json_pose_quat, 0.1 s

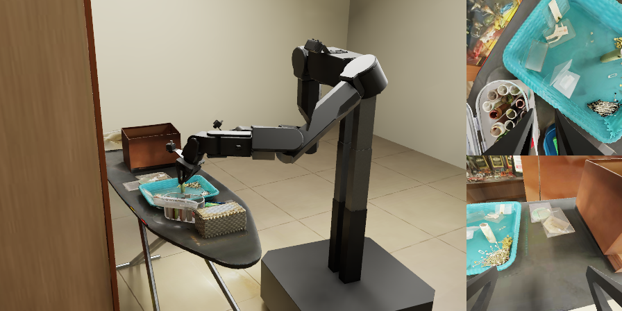R 449 -239 107, 93 -2 -36, -3 -100 -2, 99. L 624 43 115, 28 -28 -92, -73 -68 -2, 23. Camera 1033 1686 823, -32 -88 -34, -94 34 0
{"right": {"position": [0.449, -0.239, 0.107], "rotation": [0.000, 0.824, -0.017, 0.567], "gripper": 0.099}, "left": {"position": [0.624, 0.043, 0.115], "rotation": [0.071, 0.898, -0.392, 0.190], "gripper": 0.023}}

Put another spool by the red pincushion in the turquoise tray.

{"left": {"position": [0.633, 0.074, 0.111], "rotation": [0.052, 0.894, -0.408, 0.179]}}
